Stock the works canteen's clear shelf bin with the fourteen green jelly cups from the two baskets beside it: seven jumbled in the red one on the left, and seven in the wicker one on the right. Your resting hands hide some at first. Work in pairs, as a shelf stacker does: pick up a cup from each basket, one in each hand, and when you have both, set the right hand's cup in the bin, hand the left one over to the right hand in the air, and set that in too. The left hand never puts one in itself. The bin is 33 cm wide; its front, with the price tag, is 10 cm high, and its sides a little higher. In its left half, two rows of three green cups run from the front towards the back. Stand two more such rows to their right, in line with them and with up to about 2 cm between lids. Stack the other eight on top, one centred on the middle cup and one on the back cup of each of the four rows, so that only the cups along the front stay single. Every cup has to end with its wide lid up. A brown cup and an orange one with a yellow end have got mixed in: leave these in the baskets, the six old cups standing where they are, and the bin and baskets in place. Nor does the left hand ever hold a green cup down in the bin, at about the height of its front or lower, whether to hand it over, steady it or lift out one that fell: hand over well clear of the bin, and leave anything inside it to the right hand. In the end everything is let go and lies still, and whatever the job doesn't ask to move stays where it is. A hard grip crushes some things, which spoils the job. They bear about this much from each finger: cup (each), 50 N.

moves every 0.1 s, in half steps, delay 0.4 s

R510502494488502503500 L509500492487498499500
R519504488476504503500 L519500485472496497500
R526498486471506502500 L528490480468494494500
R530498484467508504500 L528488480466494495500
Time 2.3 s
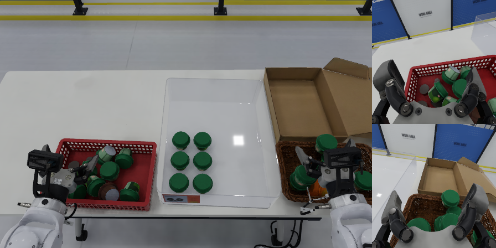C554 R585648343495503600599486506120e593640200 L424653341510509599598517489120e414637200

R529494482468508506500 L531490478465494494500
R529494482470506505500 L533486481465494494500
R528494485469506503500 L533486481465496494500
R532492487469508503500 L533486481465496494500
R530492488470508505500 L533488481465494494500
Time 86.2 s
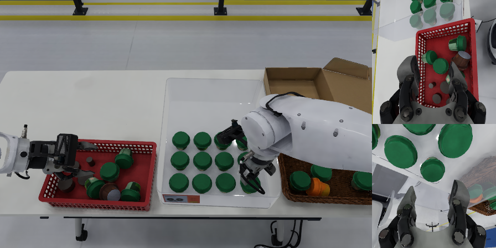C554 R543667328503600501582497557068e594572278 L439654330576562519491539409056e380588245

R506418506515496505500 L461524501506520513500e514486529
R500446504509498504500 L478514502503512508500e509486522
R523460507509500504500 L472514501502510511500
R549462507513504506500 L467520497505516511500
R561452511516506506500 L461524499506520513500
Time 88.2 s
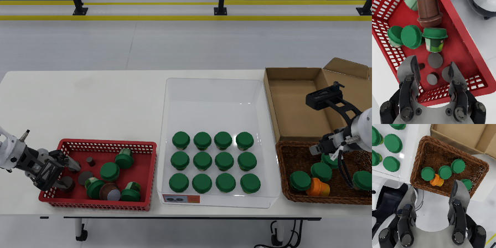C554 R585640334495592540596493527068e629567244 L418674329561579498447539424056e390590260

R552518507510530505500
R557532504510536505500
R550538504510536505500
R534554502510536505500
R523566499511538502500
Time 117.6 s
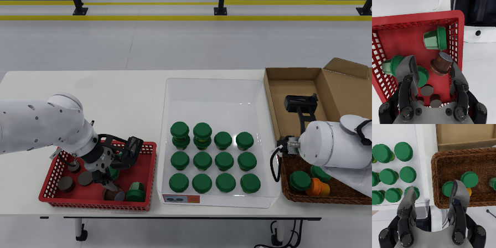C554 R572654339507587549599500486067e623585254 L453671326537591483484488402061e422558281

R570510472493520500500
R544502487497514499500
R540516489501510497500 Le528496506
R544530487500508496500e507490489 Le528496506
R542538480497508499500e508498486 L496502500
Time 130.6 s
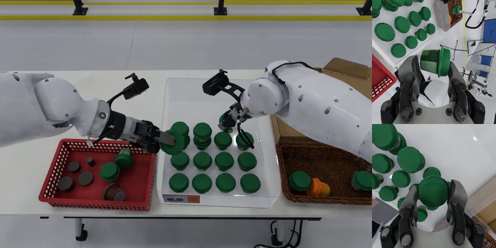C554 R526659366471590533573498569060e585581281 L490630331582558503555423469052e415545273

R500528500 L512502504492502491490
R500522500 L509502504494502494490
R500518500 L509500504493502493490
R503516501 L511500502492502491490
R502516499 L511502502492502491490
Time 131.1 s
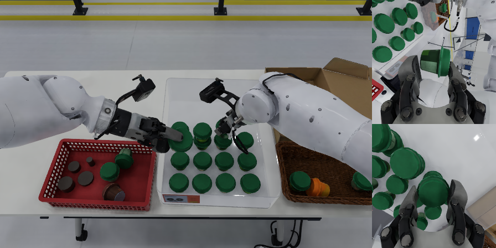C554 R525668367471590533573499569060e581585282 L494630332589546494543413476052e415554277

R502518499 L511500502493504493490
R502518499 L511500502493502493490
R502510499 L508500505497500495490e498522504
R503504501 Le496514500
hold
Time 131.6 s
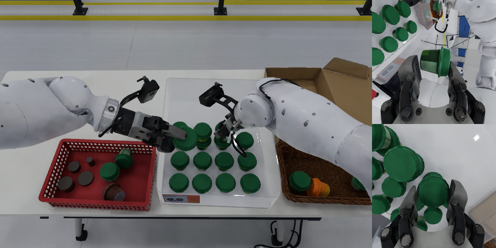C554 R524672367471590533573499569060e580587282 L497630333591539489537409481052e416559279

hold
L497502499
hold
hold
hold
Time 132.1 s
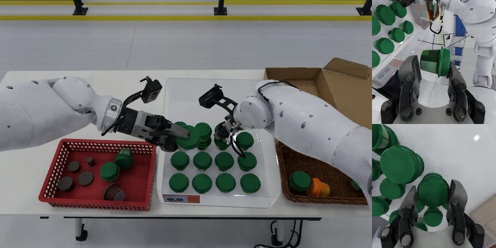C554 R525673367471590533573499569060e579588282 L498630333592537488535408482052e416562280

hold
R502502499499500498514
R502500499499500498507
R502480496499500498505
R501456497
R500432493
R499422484502498503500
R497424481
R496430472502494503500
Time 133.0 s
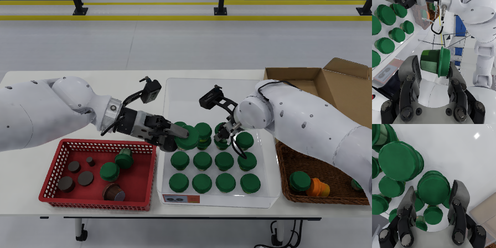C554 R526669366473591532573498568068e582585281 L498630333592537488535408482052e416562280

R497432462503494505500
R498430456505494504500e561480476
R495450470504494502500e539490483
R491450470503494505500 L509502504
R498444463503494505500 L518504505
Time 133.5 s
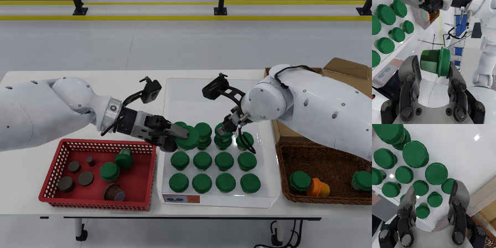C554 R527654360470590532572499570068e592578279 L498630333592537488535408482052e416562280

R499430458506494506500 L527504509
R497450469504496502500 L520498509
R497452469502494503500 L528500511
R500442462502494503500 L540502518
R502430458505494504500 L551504517
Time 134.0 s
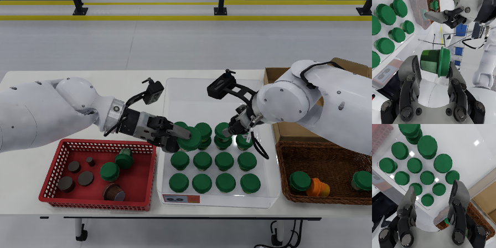C554 R528642350466588533569499573068e602574274 L500631334592538488535408482052e418563281

R496450472505496504500 L535502514
R497458476504496502500e520500483 L537504514e521526508
R499460472502496503500e518500484 L545504519e527532509
R498458475502496503500 L551502517
R499466479503496501500 L540502515
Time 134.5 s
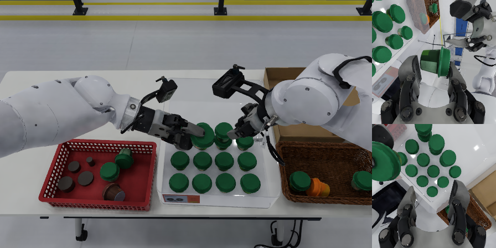C554 R528630342463586534566499575068e610570268 L508633336592537488535408482052e424567283

R496476490 L523500509
R498488497 L519498507
R499494498 L520498509
R500494500 L521498508
R500496500 L519498507
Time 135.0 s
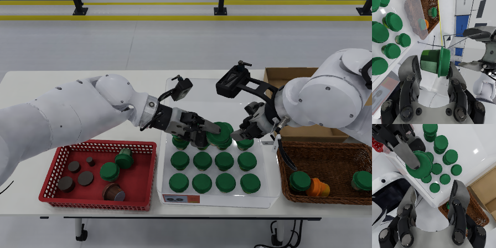C554 R528623337461586534564498577068e613569265 L517635339592538488535408482052e430571285

L519498507
L519498507
L517498508
L513496506
L509496504
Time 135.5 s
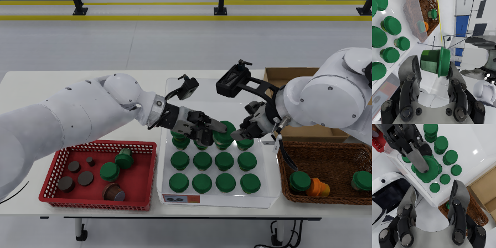C554 R528623337461585534564498577068e614569265 L521636340592538488535408482052e434574285

L504496502
L504496502
L504494502
L504494502
L502496503
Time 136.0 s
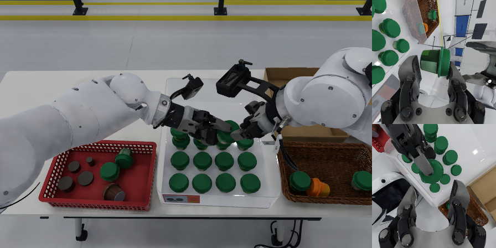C554 R528623337461585534564498577068e614568265 L523636341592537488535408482052e436575286

hold
hold
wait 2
R490512506
R482526513501500502500
R482538516
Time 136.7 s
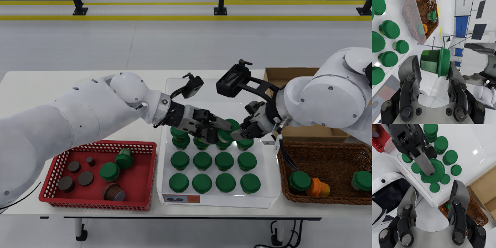C554 R528623337461585534563498577068e613569265 L523635341592537488535408482052e436575286

R488540515
R487534513
R490528511
R493522507
R494518506
R494518506
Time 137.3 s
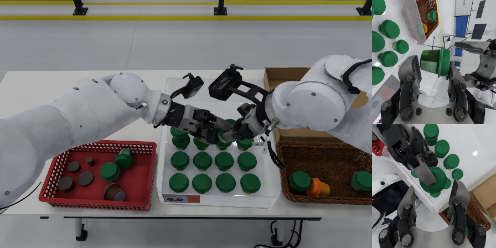C554 R524629340460585535563498577068e611571268 L523635341592537488535408482052e436575286

R495518508
R495518508
R494516506
R498512504
R501508502
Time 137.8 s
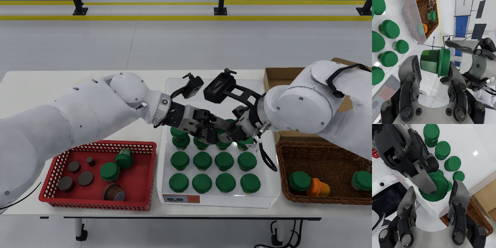C554 R522632341460585535563498577068e609572270 L523635341592537488535408482052e436575286

R501506502
R501506502
R501506502
R501506502
hold
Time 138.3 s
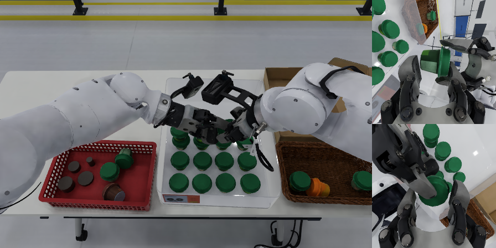C554 R522634342460585535563498577068e608573270 L523635341592537488535408482052e436575286

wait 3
R500500500501500502493
R500500500501500502493
R501500497500500500486
R500500500500500500486
R501500502500500500486
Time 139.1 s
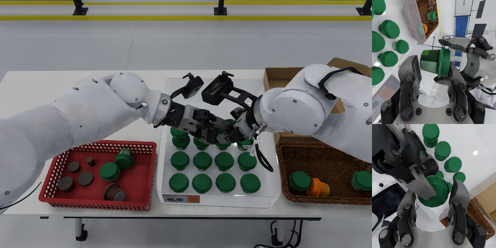C554 R522635342460585535564498577066e608573270 L523635341592537488535408482052e436575286

R500500500500500500493
R500500500500502500493 L500500500500500500514
R500500500500502500493 L500500500500500500514
L499500498500500500511
hold
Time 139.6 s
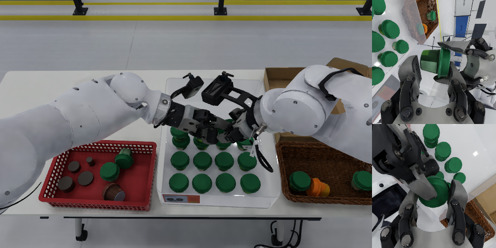C554 R522635342460585535564498577061e608573270 L523635341592537488535408482053e436575286

R521500499 L478492502
R539500499 L459484507
R546514521494508494490 L439482508502500499500
R538528538490514492490 L431486503503502498500
R532532546490516492490 L431492503
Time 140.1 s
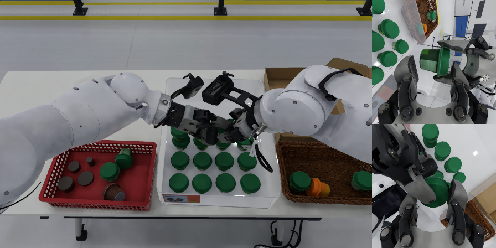C554 R523635342460585535563498577061e608573270 L522635341592537488535408482065e434574285

R535536544489518490490 L433510500508500495500
R533536545486518490490 L435524494515502490500e448528485
R534536550485520488490 L430538490515502490500e447540484
R522522531491512494490 L461520494509500492500
R522522531491512494490e466516517 L462522493513500494500
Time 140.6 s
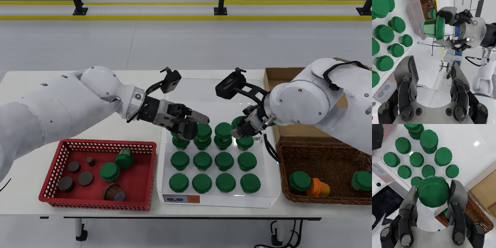C554 R533641350469589532571499571060e605574272 L507631343593534489531408477065e426573284

R528528537489516490490 L457524492519502493500
R526530541490518492490 L448534493516500495500
R520520532494512494490 L464526495512498497500e470530483
R516522521495508496490 L469520496511498498500e470526483
R510524512 L476510496508498495500
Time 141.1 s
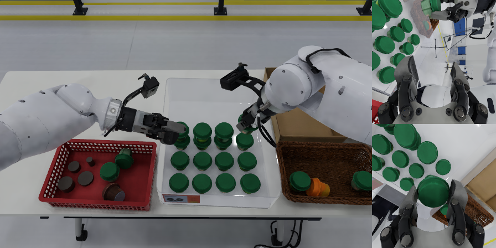C554 R539648359480595526579500561060e596576277 L494637341595529492524410464065e417579281

R507524507 L481512496508500497500
R504518507 L483512496507500500500
R503514508499502498490 L485512498e483520487
R504514507 L485512495503500501500e480524484
R503514505 L487504499505498497500
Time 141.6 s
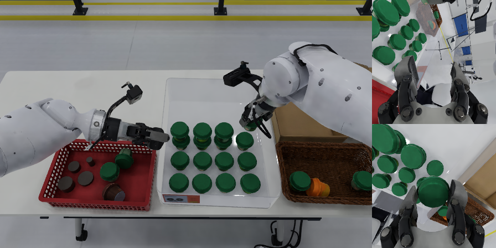C554 R543654364485596523583499556060e588579280 L486642340596527495522413455065e411583278

R506514506 L487504499506498498500
R502510506 L491506496
R502504503 L495506496e493514493
L498506497e496514493
hold
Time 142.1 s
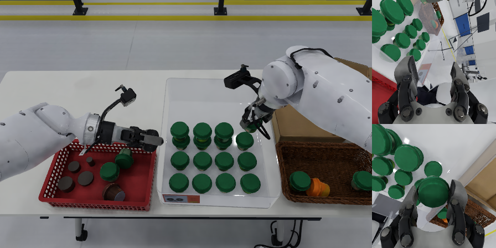C554 R544658365486596523583499556060e586581281 L482644340596527498523416451065e408587275

hold
hold
hold
R497518502500502500490 L490502504509496511500
R496536505 L481502507518494522500
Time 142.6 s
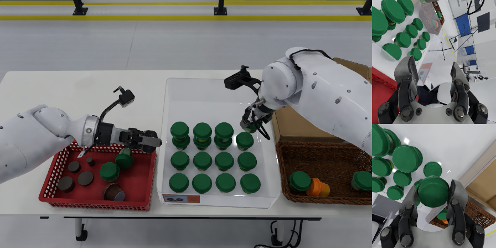C554 R544658366486596523583499555060e585583281 L482645340596529498524417450065e405586273

R497548502 L481496503518494522500
R500544500 L487496499513494518500e464480478
R500538500501500497490 L491498496509496514500e470492479
R498530501 L497492499507496507500
R497522499 L499496498506498506500
R500518500 L496496500505498508500
R500516500 L493500500505496511500
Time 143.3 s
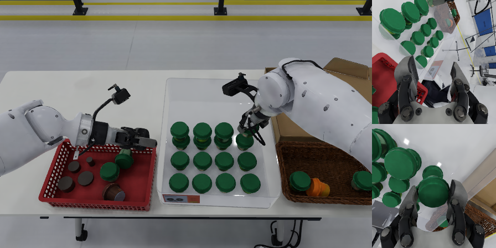C554 R543668366487596524583498555060e582586281 L477645341589544509541429443065e399580270

R499516498 L493498500506496510500
R500516500 L493498500506496510500
R500518500 L493498500506496510500
R500512500 L496498498504498507500e489500490
R499504498 L501500497e494506494
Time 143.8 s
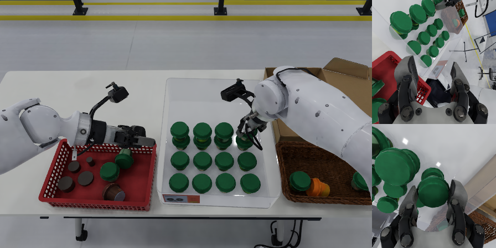C554 R543672366487596524583498555060e580588282 L475645342585550514548435441065e395578268

L505498497
L503500498
L502500496
hold
hold
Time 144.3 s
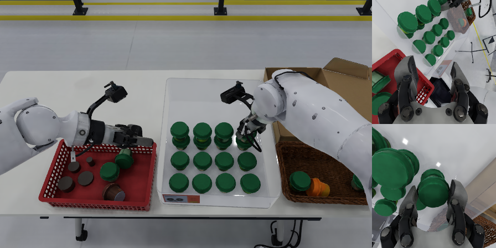C554 R543673366487596524583498555060e579589281 L474645342582554517552439440065e393577266

hold
hold
R500502500498500501514 L496506500498508511500
R500502500498500501507 L491514501498514523500
R502480499 L488512507500514531500
R500454500 L484516508499514536500
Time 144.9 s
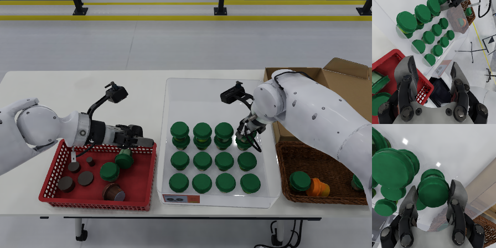C554 R543674366487596524583498555061e580589281 L474645341582555516552440440065e395576267

R504430500 L486514509501510532500
R507422493503496501500 L488512507504506528500
R511424491503494501500 L488512503502504525500
R522442479502490503500 L494510502502504525500
R538456467502486503500 L492512503503500527500
